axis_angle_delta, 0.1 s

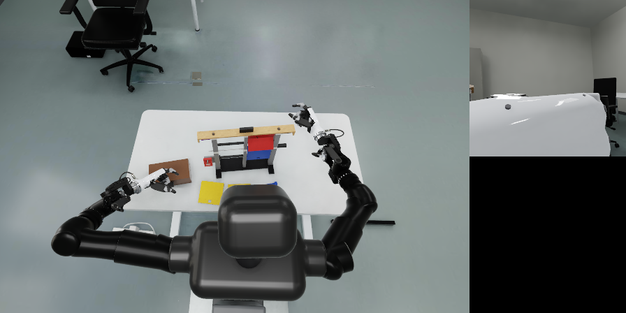R 621 -196 295, 39 85 36, 92 -39 -5, 45, tips -53 103 197, -55 183 186, -64 128 153, -84 130 144, -104 131 134. L 312 297 178, -5 -96 -27, 98 1 -20, 72, tips 39 105 194, 39 198 188, 56 130 159, 76 134 150, 96 137 141. Camera -93 30 1190, 47 2 -88, 3 -100 -1

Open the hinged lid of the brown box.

right position: -0.2 -0.1 1.8; rotation: -0.94 -0.05 0.34 4.3; gripper: 3.7; thumb: 0.0 0.3 0.0; index: 0.0 -0.2 0.1
left position: -0.2 0.2 -0.7; rotation: -0.45 0.50 0.74 4.7; gripper: 6.5; thumb: 0.0 0.2 0.0; index: 0.1 -0.2 0.1
